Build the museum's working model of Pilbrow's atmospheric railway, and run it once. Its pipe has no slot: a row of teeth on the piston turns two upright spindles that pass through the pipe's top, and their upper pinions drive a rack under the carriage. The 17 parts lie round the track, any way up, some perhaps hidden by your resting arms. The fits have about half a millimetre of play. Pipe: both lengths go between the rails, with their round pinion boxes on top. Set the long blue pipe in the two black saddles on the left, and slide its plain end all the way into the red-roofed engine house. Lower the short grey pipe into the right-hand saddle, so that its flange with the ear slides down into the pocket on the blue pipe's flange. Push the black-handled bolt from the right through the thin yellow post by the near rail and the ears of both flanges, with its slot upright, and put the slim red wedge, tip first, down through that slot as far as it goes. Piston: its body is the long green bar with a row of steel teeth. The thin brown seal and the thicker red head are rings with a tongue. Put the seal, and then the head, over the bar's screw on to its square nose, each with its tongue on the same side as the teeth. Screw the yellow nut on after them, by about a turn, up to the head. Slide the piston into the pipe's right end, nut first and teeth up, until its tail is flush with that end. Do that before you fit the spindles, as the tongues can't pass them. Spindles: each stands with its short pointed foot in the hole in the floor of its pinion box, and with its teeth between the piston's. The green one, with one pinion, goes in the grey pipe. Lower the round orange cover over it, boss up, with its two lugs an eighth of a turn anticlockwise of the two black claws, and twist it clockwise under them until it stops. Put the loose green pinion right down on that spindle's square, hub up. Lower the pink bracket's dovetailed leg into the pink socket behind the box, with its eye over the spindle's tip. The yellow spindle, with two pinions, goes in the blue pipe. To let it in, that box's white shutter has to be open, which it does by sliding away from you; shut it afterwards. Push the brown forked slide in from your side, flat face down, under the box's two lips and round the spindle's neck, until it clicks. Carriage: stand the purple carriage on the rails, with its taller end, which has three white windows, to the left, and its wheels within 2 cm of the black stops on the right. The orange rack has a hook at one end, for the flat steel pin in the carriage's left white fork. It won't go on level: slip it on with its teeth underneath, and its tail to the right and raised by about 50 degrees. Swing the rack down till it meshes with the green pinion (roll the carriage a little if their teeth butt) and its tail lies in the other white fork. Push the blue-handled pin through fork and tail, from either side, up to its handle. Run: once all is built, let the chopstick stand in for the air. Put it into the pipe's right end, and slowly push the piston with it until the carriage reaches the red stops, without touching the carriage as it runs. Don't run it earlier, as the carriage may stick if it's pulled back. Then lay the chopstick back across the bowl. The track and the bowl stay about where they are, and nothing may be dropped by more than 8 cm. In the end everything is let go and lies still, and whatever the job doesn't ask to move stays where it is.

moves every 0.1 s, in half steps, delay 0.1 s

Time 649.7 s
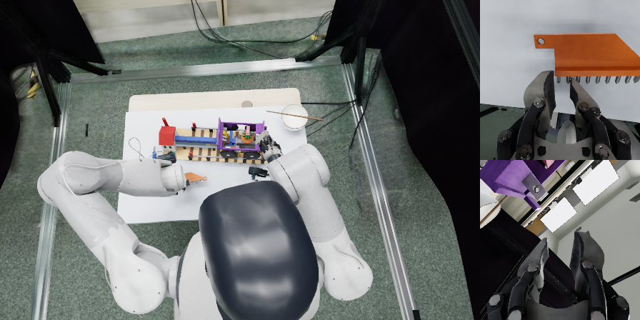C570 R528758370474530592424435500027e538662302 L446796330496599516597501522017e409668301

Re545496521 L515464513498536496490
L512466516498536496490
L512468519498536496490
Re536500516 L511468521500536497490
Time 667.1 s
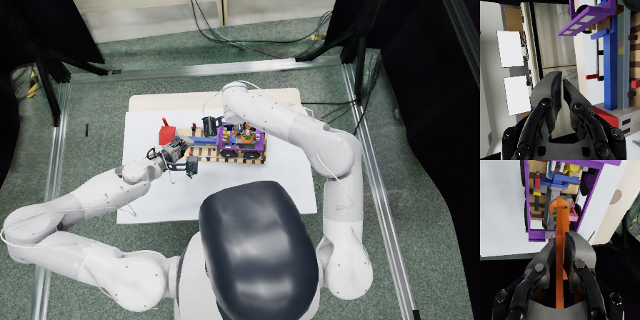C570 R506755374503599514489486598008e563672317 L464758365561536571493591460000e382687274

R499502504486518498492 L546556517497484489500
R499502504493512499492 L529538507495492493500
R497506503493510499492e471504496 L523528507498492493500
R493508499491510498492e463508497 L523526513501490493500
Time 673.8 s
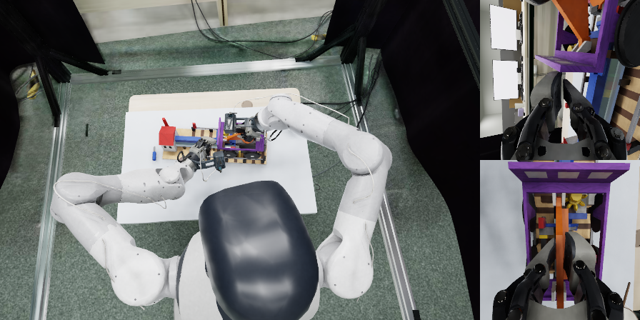C570 R505773375446584505505497600008e587684319 L480774373552531579510590458000e397699297

R500500500
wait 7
R500502500500502503492
R501502499500502506492
R503504497501502508492
R501504499501502508492
hold
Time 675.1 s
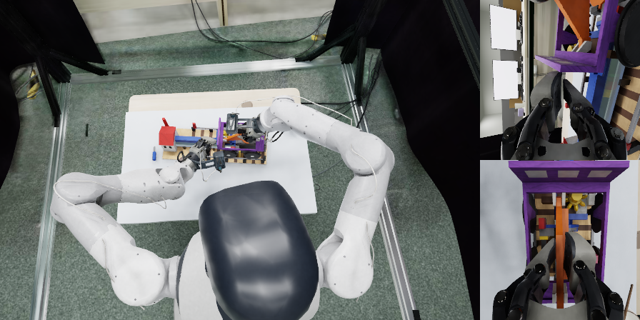C570 R505773374443582506506497600008e589685319 L480774373552531579510590458000e397699297

hold
hold
hold
R503502500499500504492
R503504500499500510492
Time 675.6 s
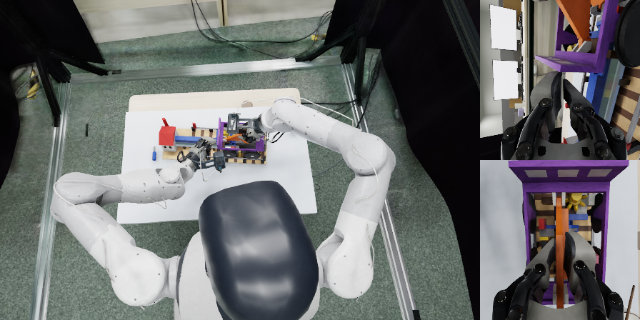C570 R505773374441581506507497600008e590685319 L480774373552531579510590458000e397699297

R503506500499500513492
R504506498499500510492
R503506497499500510492
R501506499501500511492
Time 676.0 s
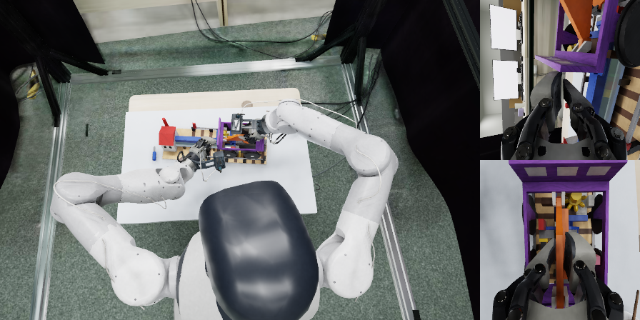C570 R506775374435576506507498600008e593688319 L480774373552531579510590458000e397699297

R501506499501500511492
R501504499499500510492
R501504499499500507492
R501504499499500507492
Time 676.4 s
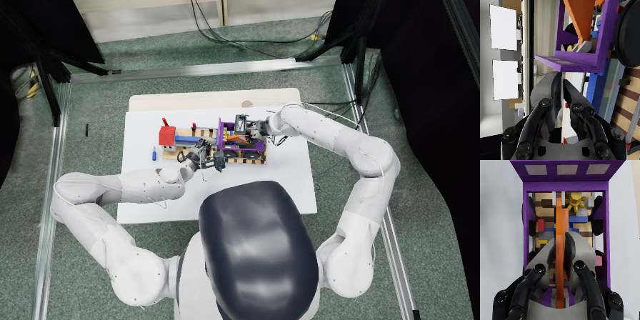C570 R506776374430571507507498600008e596691318 L480774373552531579510590458000e397699297

hold
hold
hold
hold
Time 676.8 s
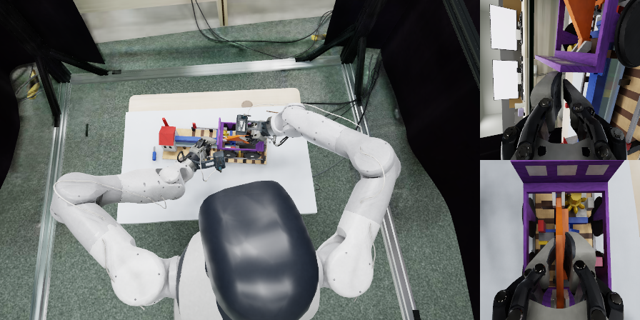C570 R506776374428569507507498600008e596692318 L480774373552531579510590458000e397699297

R501502499500498500514
R501502499500500500510
R500502500499500499507
hold
hold
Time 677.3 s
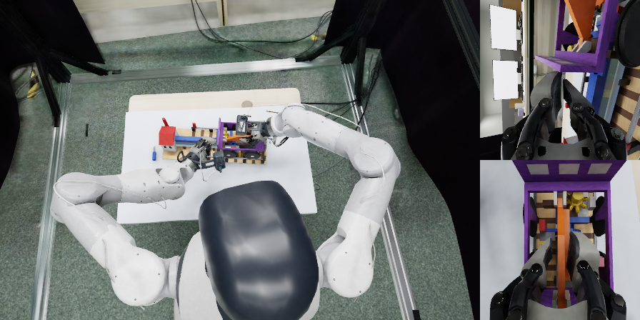C570 R506776374428569506507499600018e596692318 L480774373553531579510590458000e397699297

hold
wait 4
R506474500 L480496490499498499533
R511450499 L460490478499498499533
R527438497503506505500 L456492483491494495524
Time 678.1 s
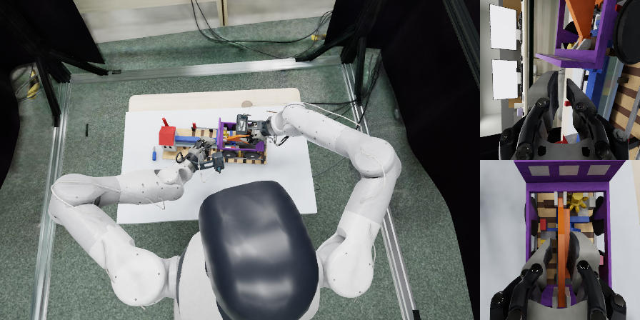C570 R507773374429570505507499600018e598691317 L478773371553531579510590457017e395698295

R541440491505512507500 L465496491482490490506
R545446489503514508500 L471494496482488490500
R551464484503514511500 L470494498482488490500
R563482481503516511500 L470494498481488488500
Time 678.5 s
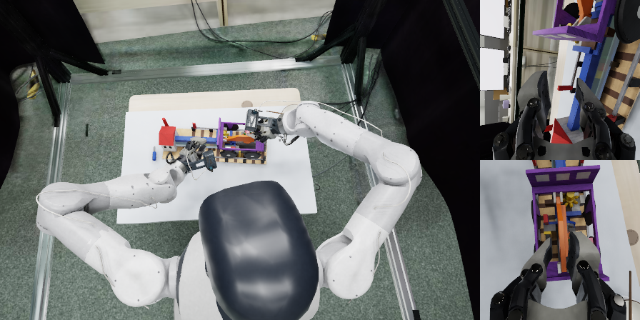C570 R515762373426566513515497599018e608686310 L471773369549538578519583448032e390696289

R565492478502516510500 L472494499482488490500
R554516481502516510500 L472494499484488491500
R549542484503516511500 L472494499484486491500
R547556480501514511500 L472494499485486490500
